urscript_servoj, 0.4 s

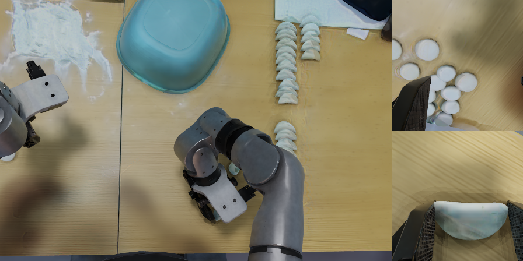R joints -82 -24 116 36 6 -82 72, 129 -137 20, -59 -38 -71, -54 84 0, 42. L joints -85 71 -74 -10 -24 76 -68, 272 205 111, 0 -2 -100, -86 -51 1, 56. Camera 135 4 865, 17 -10 -98, 0 -99 10
servoj([-1.4300, -0.4217, 2.0283, 0.6322, 0.1095, -1.4263, 1.2522]) # right
rq_move(124) # right
servoj([-1.4853, 1.2340, -1.2830, -0.1735, -0.4217, 1.3195, -1.1857]) # left
rq_move(82) # left

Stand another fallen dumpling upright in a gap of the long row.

servoj([-1.4640, -0.4432, 2.0446, 0.5792, 0.1323, -1.4071, 1.2522]) # right
rq_move(140) # right
rq_move(80) # left
